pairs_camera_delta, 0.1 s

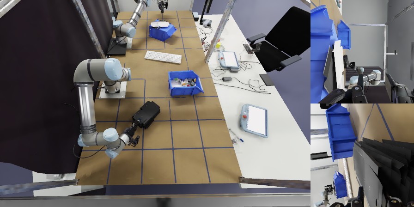R -123 140 970, 48 -54 69, -22 69 69, 28. L 102 -1203 1585, 16 82 -55, 3 -56 -83, 35. Camera 1018, -1 -49 -87

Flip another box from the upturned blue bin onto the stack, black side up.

R: position x=-10 y=+8 z=-7 rotation rx=-8.7 ry=-6.4 rz=+3.8 grip=+1 | L: position x=+0 y=+0 z=+0 grip=+1
